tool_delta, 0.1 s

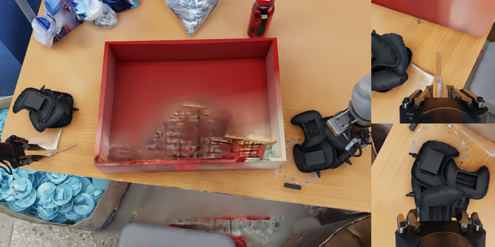R 458 1031 321, 19 98 2, -47 7 88, 67. L -425 1103 288, 47 86 19, 40 -1 -92, 23. Camera 1135, 0 94 33, 100 0 0

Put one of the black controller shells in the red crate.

R536525457496499508477 L501499442500499501501
